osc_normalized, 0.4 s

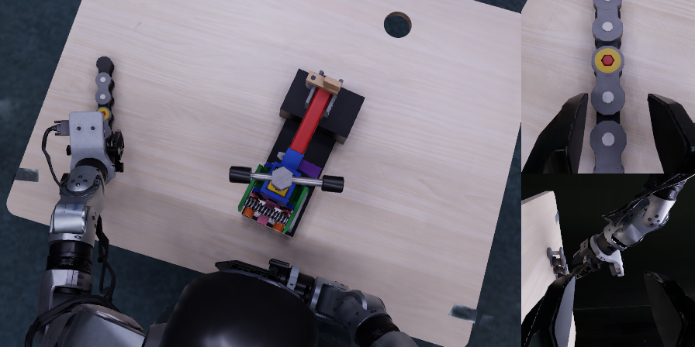R 119 70 121, -2 100 2, 2 -2 100, 46. L 258 329 50, 66 24 -71, 32 -95 -1, 40. Camera 112 11 1082, 16 5 -99, 32 -95 0

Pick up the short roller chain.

[0.000, -0.001, 0.000, 0.000, 0.000, 0.000, -0.15, 0.003, 0.009, -0.003, -0.022, 0.007, -0.004, 0.01]
